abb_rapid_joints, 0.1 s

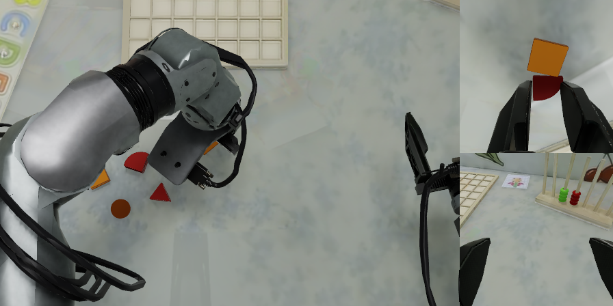R joints 5 -16 -24 -34 17 34 30, 275 -232 110, 93 19 -32, 20 -98 -1, 82. L joints -100 22 -106 37 47 -62 -25, 274 31 12, 0 -1 -100, 60 80 -1, 23. Camera 151 5 686, 13 1 -99, 3 -100 0
T_ROB_R: MoveAbsJ [5.2,-16.2,-24.2,-33.5,17.3,34.0,29.8], vmax, fine, tool0;
T_ROB_R: g_MoveTo 81.8;
T_ROB_L: MoveAbsJ [-100.1,21.5,-105.6,36.9,47.2,-61.6,-25.3], vmax, fine, tool0;
T_ROB_L: g_MoveTo 22.6;

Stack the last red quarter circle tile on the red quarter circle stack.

T_ROB_L: MoveAbsJ [-100.1,21.4,-105.6,37.3,47.2,-61.9,-25.2], vmax, fine, tool0;
T_ROB_L: g_MoveTo 14.2;
